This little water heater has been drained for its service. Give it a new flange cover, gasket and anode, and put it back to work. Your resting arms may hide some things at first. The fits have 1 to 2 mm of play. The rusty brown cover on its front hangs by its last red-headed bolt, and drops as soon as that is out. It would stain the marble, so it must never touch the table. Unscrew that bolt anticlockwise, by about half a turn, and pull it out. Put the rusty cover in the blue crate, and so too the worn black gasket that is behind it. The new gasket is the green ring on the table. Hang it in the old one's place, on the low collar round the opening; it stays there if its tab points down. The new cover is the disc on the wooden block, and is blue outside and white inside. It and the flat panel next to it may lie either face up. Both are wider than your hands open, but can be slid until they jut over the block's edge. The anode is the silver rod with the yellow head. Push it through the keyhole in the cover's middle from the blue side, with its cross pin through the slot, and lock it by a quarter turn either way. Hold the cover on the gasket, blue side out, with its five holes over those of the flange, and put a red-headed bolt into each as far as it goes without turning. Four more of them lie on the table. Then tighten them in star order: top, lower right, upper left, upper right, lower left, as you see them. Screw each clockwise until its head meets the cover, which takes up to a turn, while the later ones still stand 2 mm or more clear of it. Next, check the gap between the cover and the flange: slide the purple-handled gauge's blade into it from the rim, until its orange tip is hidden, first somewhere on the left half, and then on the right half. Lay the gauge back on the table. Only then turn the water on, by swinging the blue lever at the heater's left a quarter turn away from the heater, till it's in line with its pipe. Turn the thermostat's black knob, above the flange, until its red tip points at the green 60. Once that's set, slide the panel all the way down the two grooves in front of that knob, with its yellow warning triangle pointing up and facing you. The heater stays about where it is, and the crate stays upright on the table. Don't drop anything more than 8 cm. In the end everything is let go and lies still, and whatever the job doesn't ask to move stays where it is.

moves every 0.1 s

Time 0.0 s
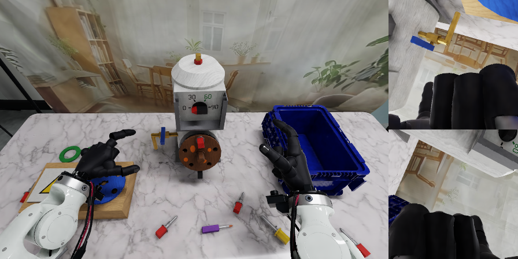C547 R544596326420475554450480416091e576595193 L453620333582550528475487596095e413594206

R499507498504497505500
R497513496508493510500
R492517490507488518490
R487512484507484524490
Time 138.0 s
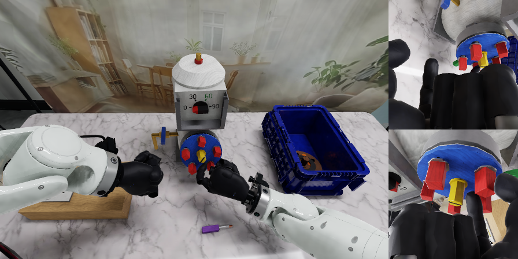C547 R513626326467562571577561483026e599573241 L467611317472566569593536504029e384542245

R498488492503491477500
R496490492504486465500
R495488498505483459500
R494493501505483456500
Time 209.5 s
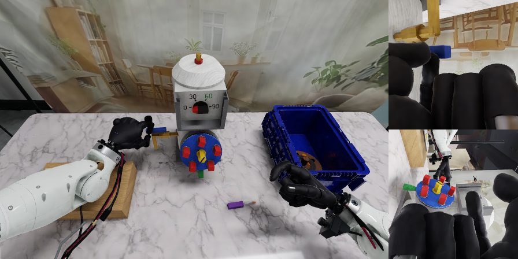C547 R553601304423438487545459421025e608575210 L465624359569566531500457590000e406569254

R525482502492515528500 L498499504
R525482504492516527500 L499499503
R519487505494512519500 L499499502
R512492505495508511500 L498499502
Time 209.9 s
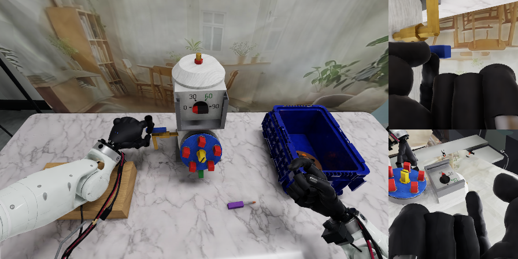C547 R562595306446416508541466416025e605578203 L465624359569565531500457590000e407570254

R507495504497505505500 L498499502
R501498500e496503496 L498499502
Re496504497 L498499502
L498499502
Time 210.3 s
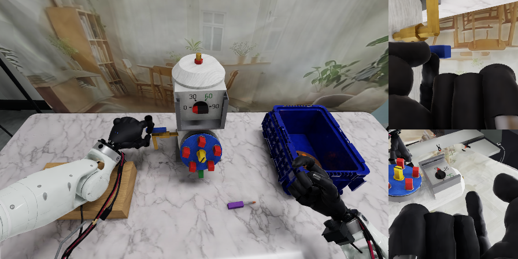C547 R562594307449415511540466415025e604579201 L465624359569565531500457590000e407570254

L498499502
L498499502
L498499502
L498499502
L502494491500501499500
L506489480500502498500
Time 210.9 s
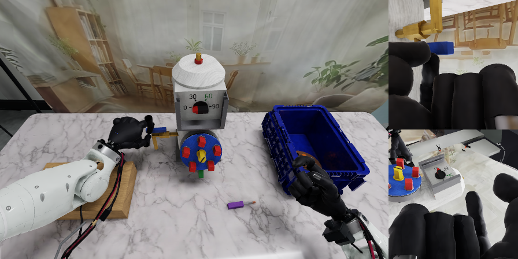C547 R563594307449415511540466415025e604579201 L466622357570565531500457590000e404569253

L516482460509502508514
L524479445517502518508
L534472446522503519512
L535468457525503519510
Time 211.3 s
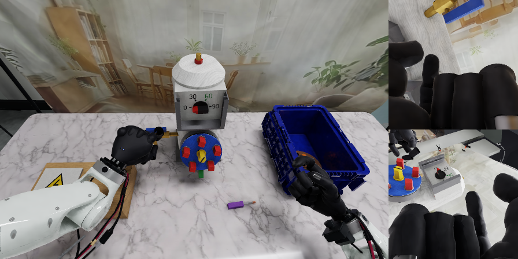C547 R563594307449415511540466415025e604579201 L476612339552570549515436575011e396565247

L540462471528502517517
L542460481529501514513e509502508
L547461493527498509508e522512514
L546463504526494504500
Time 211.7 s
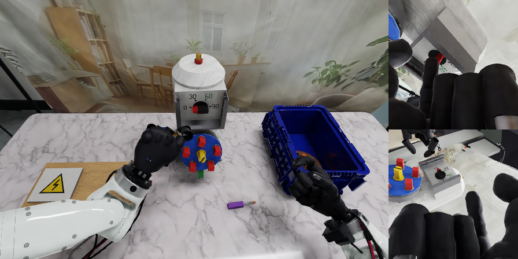C547 R563594307449415511540466415025e604579201 L490598333539555574529417547025e399565250

L541473512521491501500
L536481518517489499500
L524491515511490498500
L516497509506493499500
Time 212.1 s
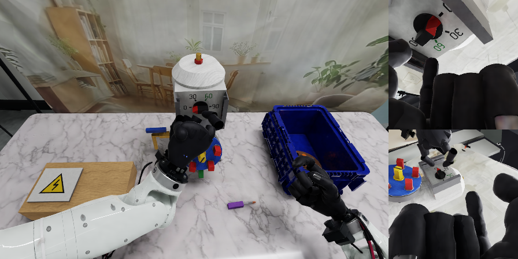C547 R563594307449415511540466415025e604579201 L506588339528532591526407525026e416579251

L507499505503496500500
L501501502e507508494
L499502501e502505495
L499502500
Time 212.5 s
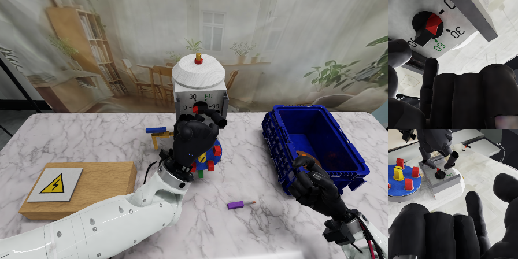C547 R563594307449415511540466415025e604579201 L507588340525530592525406524026e420582250

hold
hold
L499503508
L497505516
L496503519e513509495
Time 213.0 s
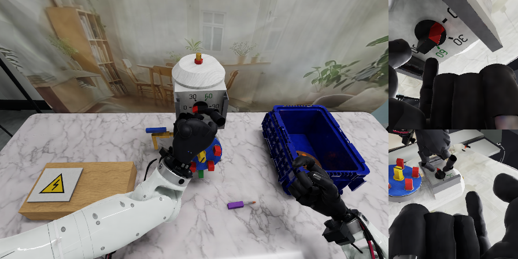C547 R563594307449415511540466415025e604579201 L507589343526530592526406524026e422582250

L498499518e514510494
L497500514
L498500510
L500500505500500500485
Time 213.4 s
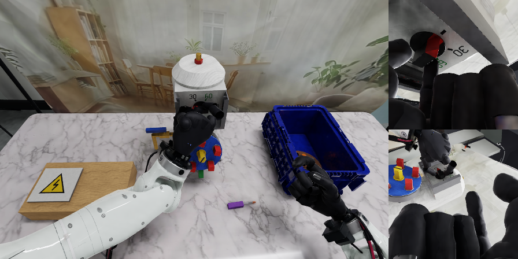C547 R563594307449415511540466415025e604579201 L507589348526530592525406524024e425585249

L500499503500500500485e507509491
L500499501500500501490e506510489
L497500500
L497499499501500507500
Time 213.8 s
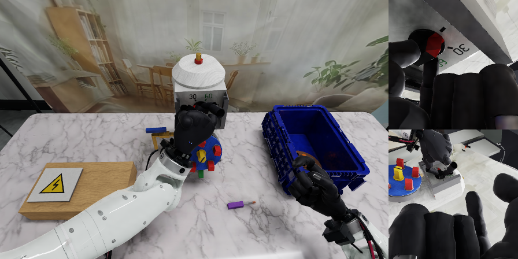C547 R563594307449415511540466415025e604579201 L507589348525531592528407524014e426586247

L498497499503501514500
L497496499504502523500e474489502
L497495499504502530500e468483504
L497493500504503535500
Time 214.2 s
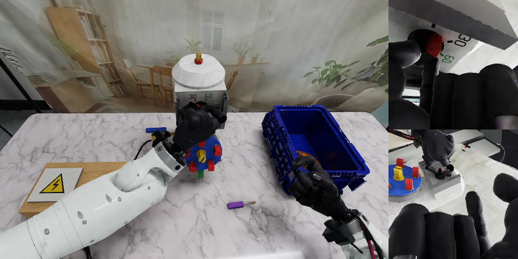C547 R563594307449415511540466415025e604579201 L507589348517535592556420521014e418582248

L497492500504504538500
L498491501504504538500
L500490501504505538500
L501490502503506538500
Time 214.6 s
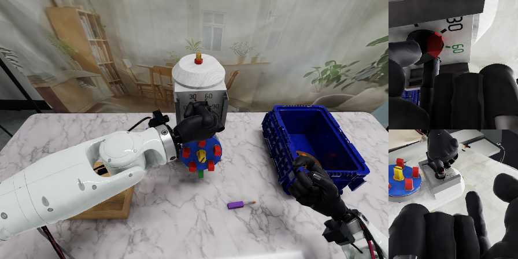C547 R563594307449415511540466415025e604579201 L506590348499538592595470513013e407567256

L502489503502506539500
L502490503501506539500
L503490503500506538500
L503492503499506535500
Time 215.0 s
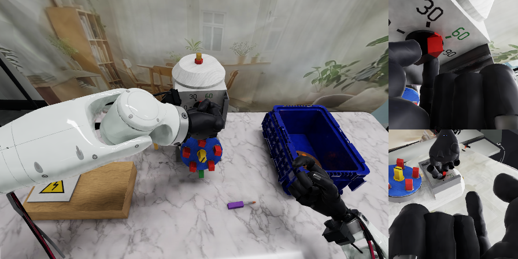C547 R563594307449415511540466415025e604579201 L505590348485537592596528505013e409552266

L503494503498505533500
L501497502498503525500
L499499500498502518500
L500500500499501509500
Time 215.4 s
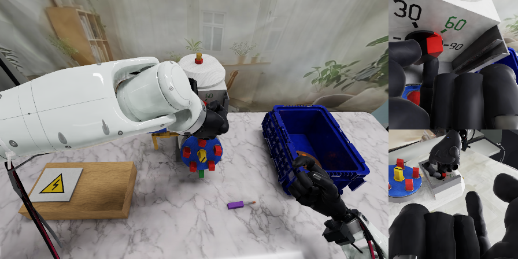C547 R563594307449415511540466415025e604579201 L504590348476534591582557500013e417541273

hold
hold
hold
L501500499500501500517
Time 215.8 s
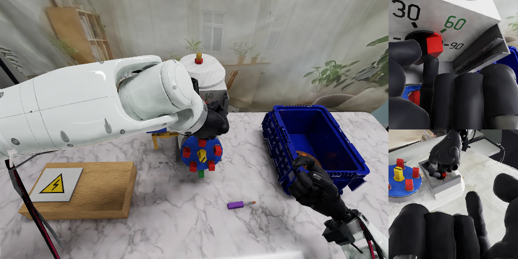C547 R563594307449415511540466415025e604579201 L504590348476534591581558499014e418541274

L502500498500501500517
L501500489499501500507
L501499481
L499500476497499494500
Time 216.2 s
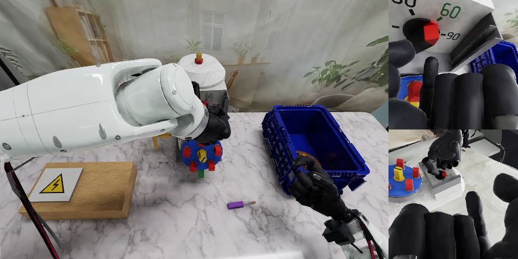C547 R563594307449415511540466415025e604579201 L505590343478535591582557498022e415542272

L497502473495497489500
L488504478490494481500e469514481
L483505482486493473500e464516474
L472506490486489473500
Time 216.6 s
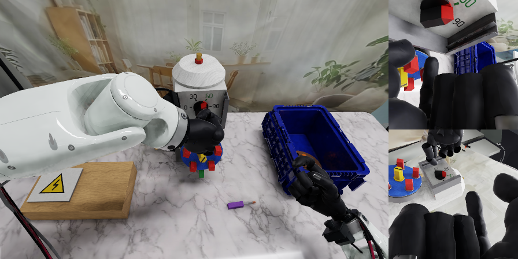C547 R563594307449415511540466415025e604579201 L501591334485555582596528499022e404548264

L469510489486488473500
L465511489487487473500
L461512490487485474500
L457513492487483475500
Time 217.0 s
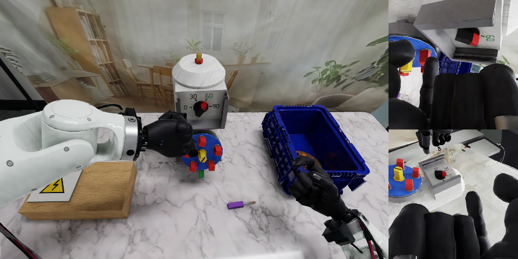C547 R563594307449415511540466415025e604579201 L488594330497574568598489516022e390554248

L454514493487482475500
L451515495487481476500
L450516495487480478500
L448516496487479479500
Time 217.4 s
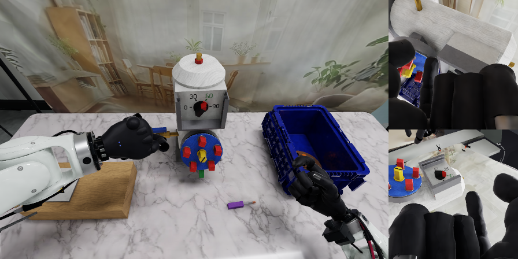C547 R563594307449415511540466415025e604579201 L469598328510584554579461547022e381554233

L447516497487479479500
L446516499487478480505
L445516500487477481505
L446516500487476482500e493494478
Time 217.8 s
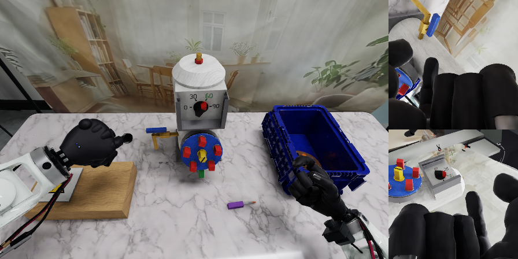C547 R563594307449415511540466415025e604579201 L448603329522588542544453576025e377551223

L447516501486476483500e494495481
L448516502485476483500
L448515504485476483500
L450516504485476484500
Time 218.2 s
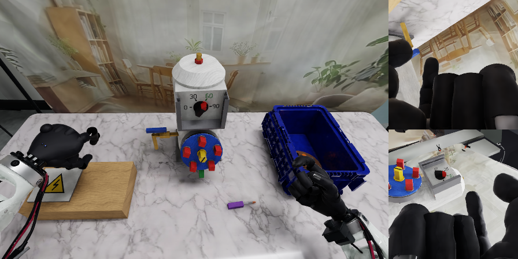C547 R563594307449415511540466415025e604579201 L430608330532589533506463593025e375549218

L452516505485476485500
L456516505485477484500
L458516506485477484500
L462517506484476484500
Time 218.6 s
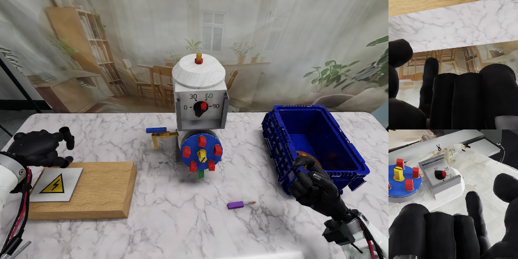C547 R563594307449415511540466415025e604579201 L411615332544586526467489594025e375548217

L468517506483477483500
L476518505483478483500
L479517506484477483500
L488519504484480484500
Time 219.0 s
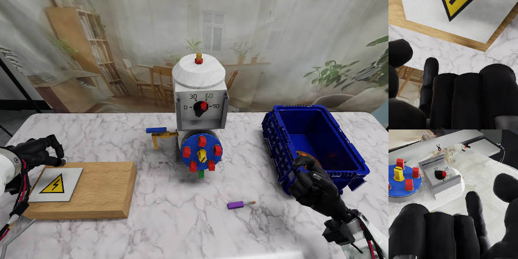C547 R563594307449415511540466415025e604579201 L399625332559578520437529572025e377553219

L493520502485483486500
L498514501493491492500
L499509501499498498500
L500505500
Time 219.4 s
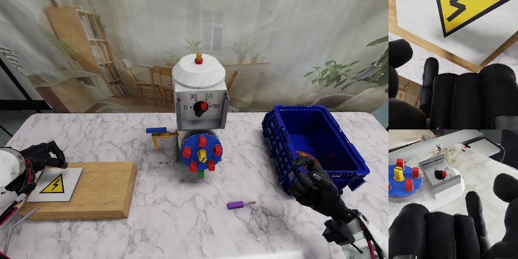C547 R563594307449415511540466415025e604579201 L398630333564574520433542561025e379557222

L500503499
hold
hold
L499508499
L499515499
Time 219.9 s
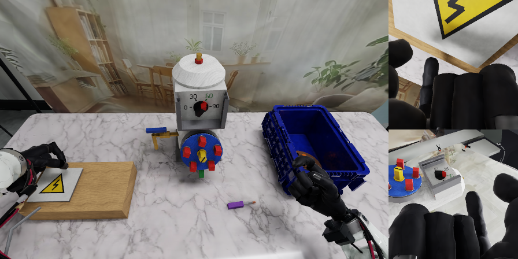C547 R563594307449415511540466415025e604579201 L398632333564574520433542561025e379558222

L500516498
L500513498
L500507491
L500503485499500501500
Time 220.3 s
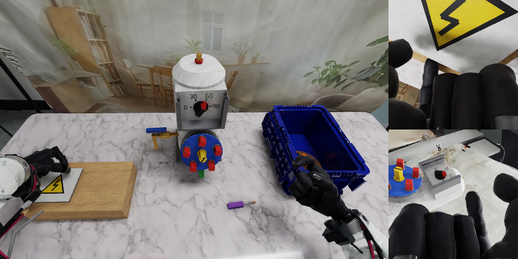C547 R563594307449415511540466415025e604579201 L398636331564574520433541561025e380559221

L500502475
L500503469
L500503468
L500503469
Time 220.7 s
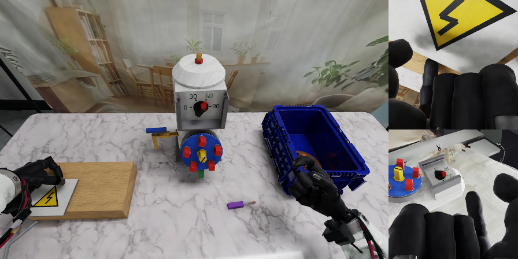C547 R563594307449415511540466415025e604579201 L399636322564574520432541561026e377554216

L500501476
L500500483
L505492494500501499500
L509483501501501498500
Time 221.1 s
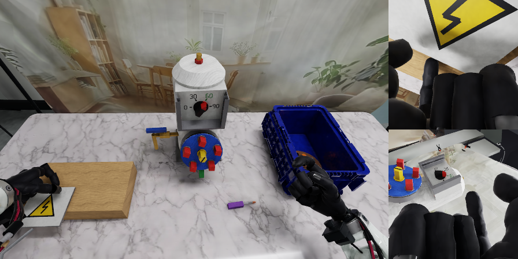C547 R563594307449415511540466415025e604579201 L400634315565574519433542561026e375549213

L522475509507490496500
L532473513511479495500
L533481494510477489500
L523486478508476483500
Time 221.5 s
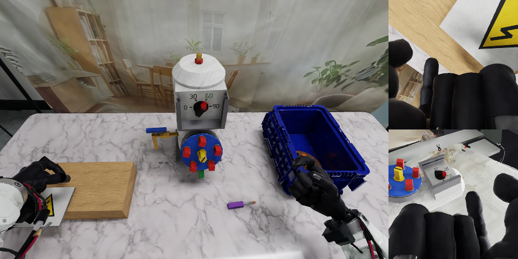C547 R563594307449415511540466415025e604579201 L409624317562561549422544544026e376552210

L509495465504476481500
L506497462503477479500
L499501460501478478505e498488474
L497503460501478477505e497485475
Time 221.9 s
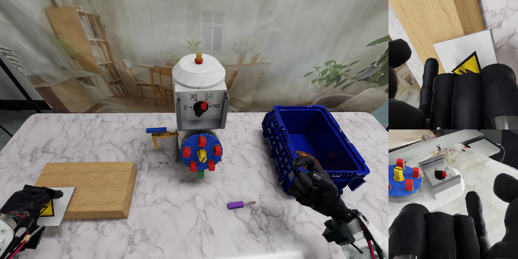C547 R563594307449415511540466415025e604579201 L411623302557538573429568520028e375550200

L492507463500477477500
L490509465499477477500
L485511471499476477500
L483514474499475477500
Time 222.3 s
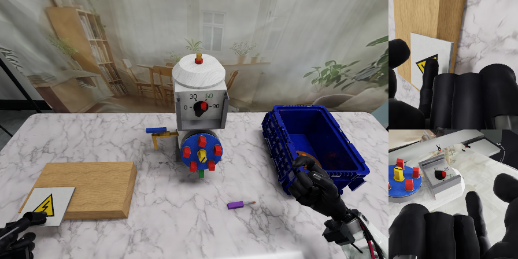C547 R563594307449415511540466415025e604579201 L406627289539522590454589498029e377549188

L480516482499474478500
L479519487499474478500e521524470
L478520498500475480500e520529481
L478521505500475481500
